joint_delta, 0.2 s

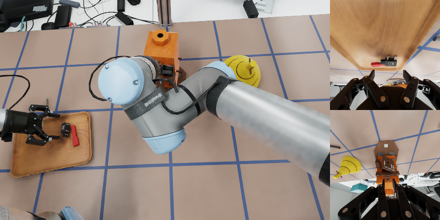R joints 126 -72 100 -151 -119 -142, 562 32 265, 64 -12 -76, 20 98 1, 27. L joints -47 -107 -123 -66 55 -48, 461 417 59, 11 -67 -73, 99 16 0, 88. Camera 166 -19 798, 42 4 -91, -3 -100 -5

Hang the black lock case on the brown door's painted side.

R500500500500500500499 L512485517473501529500
